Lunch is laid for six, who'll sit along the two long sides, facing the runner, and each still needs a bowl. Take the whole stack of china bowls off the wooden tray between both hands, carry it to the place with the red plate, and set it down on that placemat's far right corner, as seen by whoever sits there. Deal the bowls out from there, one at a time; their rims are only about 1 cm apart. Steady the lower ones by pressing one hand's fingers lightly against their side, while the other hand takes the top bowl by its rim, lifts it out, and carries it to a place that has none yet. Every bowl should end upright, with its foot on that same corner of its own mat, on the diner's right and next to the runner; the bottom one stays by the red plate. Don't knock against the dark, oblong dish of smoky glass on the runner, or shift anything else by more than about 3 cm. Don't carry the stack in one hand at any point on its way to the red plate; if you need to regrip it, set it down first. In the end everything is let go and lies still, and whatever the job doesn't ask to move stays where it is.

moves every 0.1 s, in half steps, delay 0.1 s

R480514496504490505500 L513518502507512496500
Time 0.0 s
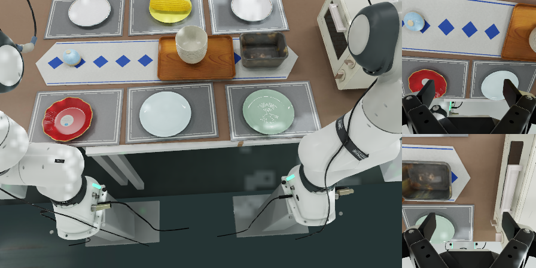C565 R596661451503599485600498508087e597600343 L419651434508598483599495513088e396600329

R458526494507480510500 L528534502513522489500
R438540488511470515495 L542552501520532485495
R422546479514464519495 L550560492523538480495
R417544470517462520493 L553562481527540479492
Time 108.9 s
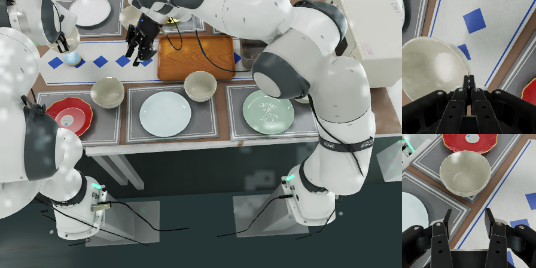C565 R442702409447575460440501580046e552617349 L382695424487596523539527412003e416602295

R505494496 L431508606500514494497e414466618
L431508606500514494497
L432512608499514492497
R496504499 L430512609500514494497
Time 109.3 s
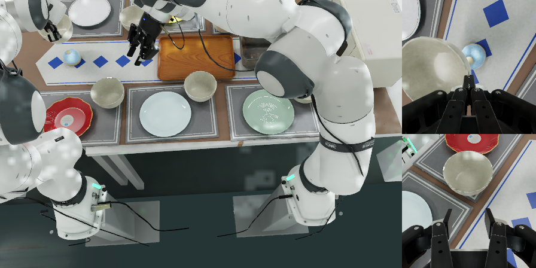C565 R443701409447574460440501580046e553616348 L375695433488596524534527410003e408599306

R496504501 L425512608500514494497
R496504501 L423512608500514494497
R497504503 L423514608502514493497
R497504503 L423516607502514493497
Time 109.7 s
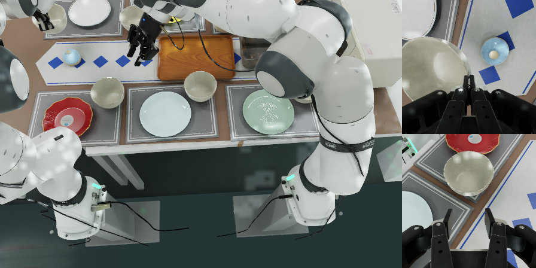C565 R442701408447574459440501580046e553616348 L366695445490597524529526408003e399598318

R497504503 L424528604502512493497
R497504505 L423536602500512494497
R497504505 L432560591500510494497
R497504505 L442578581502510493497
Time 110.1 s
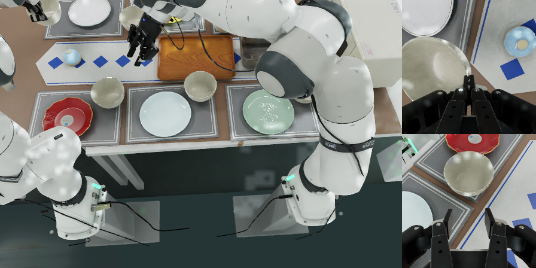C565 R442701408447574459440501580046e553616348 L356699457491597524523525406003e389600329

R497504505 L457598562502506493497
R497504503 L468608544503504495497
R497502503 L476600531503502495497
R497502503 L481588525
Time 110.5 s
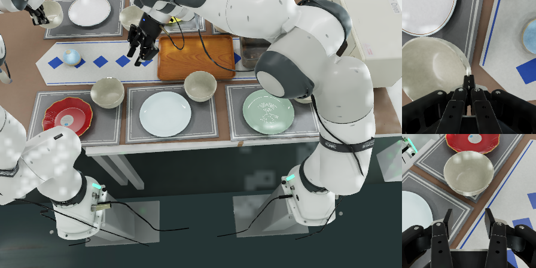C565 R443701408447574459440501580046e553616348 L354710461493597524520525405003e383603337

R497500503 L485570518
R497500503 L485558513
R497500503 L487540511
R497500503 L487528511
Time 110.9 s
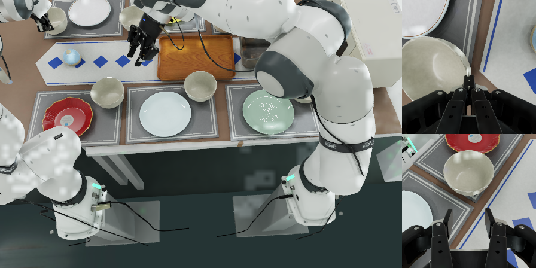C565 R443702409447575459440501580046e553616348 L354717462494597524520524405003e379605341

R497500503 L487522511
R496498501 L485520511503496497497
L485520511503496497529
L485518511503496497529
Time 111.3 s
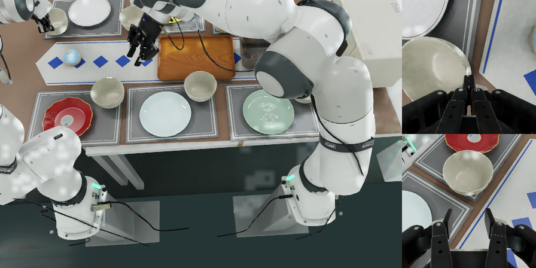C565 R442702409447575460440500580046e553616348 L353718462494597524520525405003e379605341

L488518510503496497529
L494518506501498497516
L500498500
L502474493
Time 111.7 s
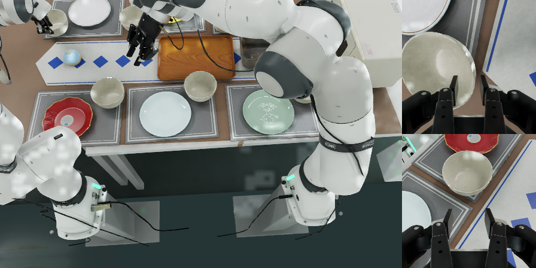C565 R442702409447575460440500580046e553617348 L352720463494597525521526406032e378605342

L504440486
L505416477
L507416470
L512416465
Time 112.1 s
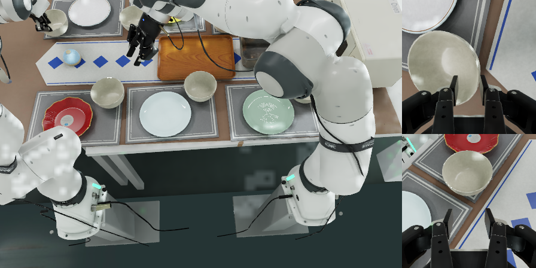C565 R442702409447575460440500580046e553617348 L351712463493596527522528406032e380604339

L513426462
L514436464497504497500
L514446466497504497500
L514460470496504495500
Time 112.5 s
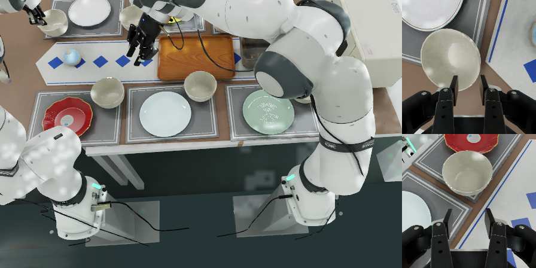C565 R442702409447575460440500580046e553617348 L351705462492596527522528407032e383602336

L514466470496504495500
L514468472496504495500
L512468473496504495500
L514464472497504497500
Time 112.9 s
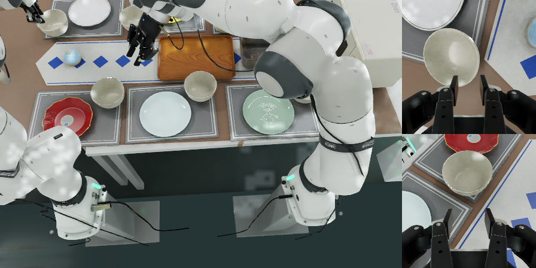C565 R442702409447575460440500580046e553617348 L351702461493596527522528407032e385602334

L515466474497504497500
L515466474497504497500
L515468474496504495500
L514474477496504495500
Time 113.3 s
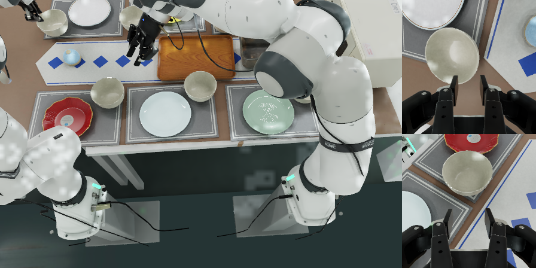C565 R442702409447575460440500580046e553617348 L352700460492596527522528407032e386601333

L514478479496504495500
L512482479496504495500
L515482481496504495500
L513482481496504495500
L513482481496504495500
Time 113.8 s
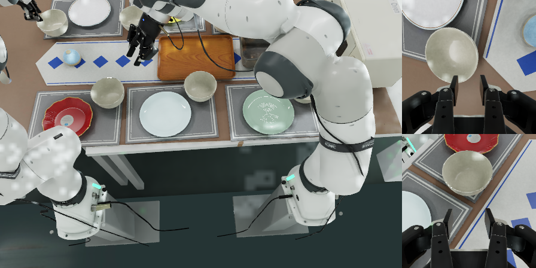C565 R442702409447575460440500580046e553617348 L352699459493596526522527406032e386601332

L512484484
L506488487
L504494492
L503500495
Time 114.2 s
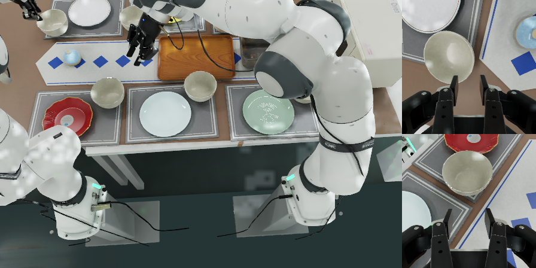C565 R442702409447575460440500580046e553617348 L353696457495597525521526406032e387600330

L501506497
L499508498
L499508498
L500506500
hold
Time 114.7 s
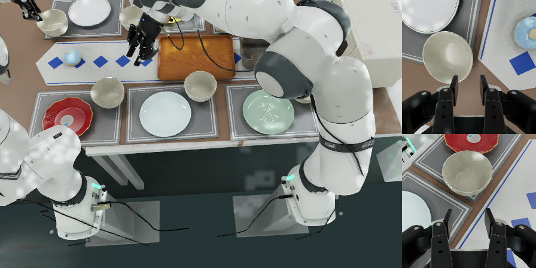C565 R442702409447575460440500580046e553617348 L353697457495597524521525406032e388600330

hold
hold
hold
hold
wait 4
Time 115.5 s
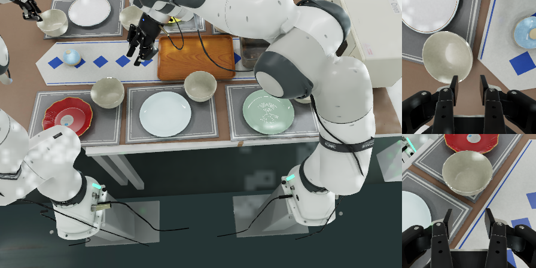C565 R442702409447575460440500580046e553617348 L353697457495597525521525406032e388600330

hold
hold
hold
hold
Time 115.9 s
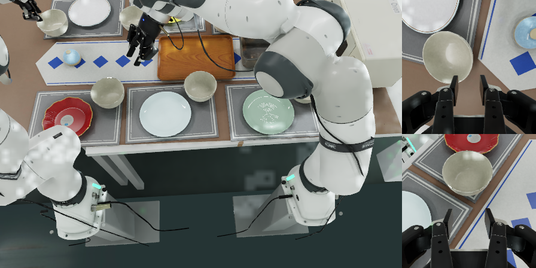C565 R442702409447575460440501580046e553617348 L353697457495597525521526406032e388600330

hold
hold
hold
hold
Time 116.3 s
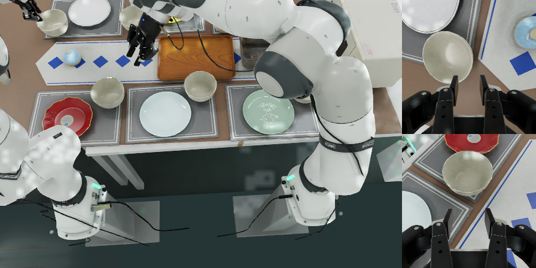C565 R442702409447575460440501580046e553617348 L353697457495597525521526406032e388600330

hold
hold
hold
hold
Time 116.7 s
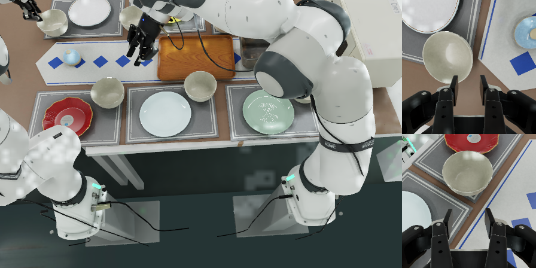C565 R442702409447575460440501580046e553617348 L353697457495597525521526406032e388600330

done
